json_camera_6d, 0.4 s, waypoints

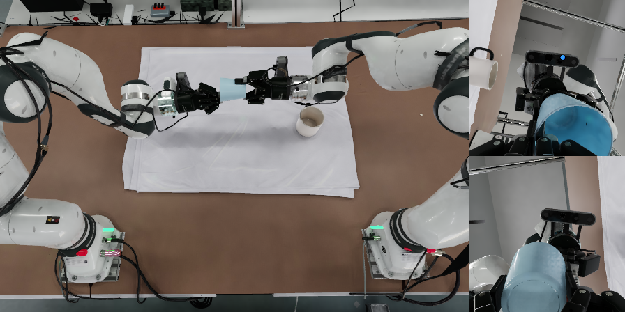R 7 -223 924, -100 1 1, 1 47 88, 66. L -27 -201 952, 99 -9 -10, -13 -56 -81, 6. Camera 1029, -1 -37 -93
{"right": {"position": [0.007, -0.223, 0.924], "rotation": [-0.006, -0.881, 0.472, 0.009, 0.472, 0.881], "gripper": 0.066}, "left": {"position": [-0.027, -0.201, 0.952], "rotation": [-0.012, -0.821, 0.570, -0.134, -0.564, -0.815], "gripper": 0.006}}

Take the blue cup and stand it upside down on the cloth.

{"right": {"position": [0.008, -0.221, 0.924], "rotation": [-0.003, -0.879, 0.477, 0.010, 0.477, 0.879], "gripper": 0.026}, "left": {"position": [-0.027, -0.201, 0.952], "rotation": [-0.011, -0.821, 0.571, -0.136, -0.565, -0.814], "gripper": 0.005}}
